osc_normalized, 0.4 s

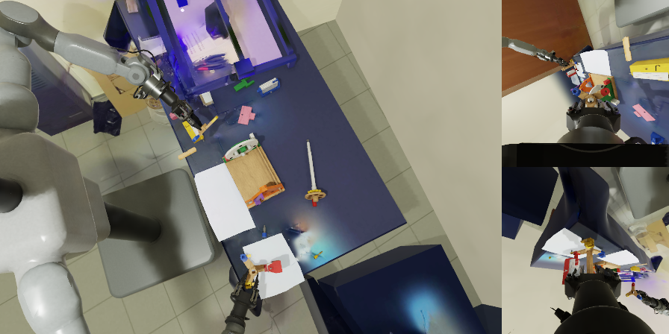R 443 -379 85, 58 65 -50, -75 67 0, 36. L 449 174 205, 44 -81 -39, 27 54 -80, 36. Camera 461 -308 1344, 9 23 -97, 93 -36 0

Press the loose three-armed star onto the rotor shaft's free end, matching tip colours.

[0.039, 0.041, -0.032, 0.000, 0.000, 0.000, 0.18, 0.000, 0.000, 0.000, 0.000, 0.000, 0.000, 1.00]
